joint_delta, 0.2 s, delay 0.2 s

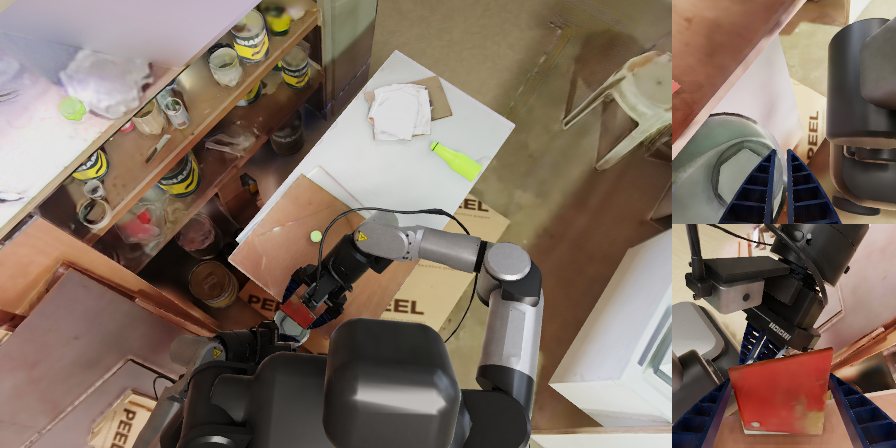R joints -79 -32 79 -88 52 -58 -2, 193 129 96, -58 56 -60, 62 77 13, 77. L joints 40 38 -1 -136 -110 -64 -4, 124 142 -19, 16 -66 -73, -99 -10 -13, 8. Camera 75 38 1185, 30 2 -95, 8 -100 1

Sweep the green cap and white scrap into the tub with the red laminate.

R414531471586528373345483 L471530545548569487527492
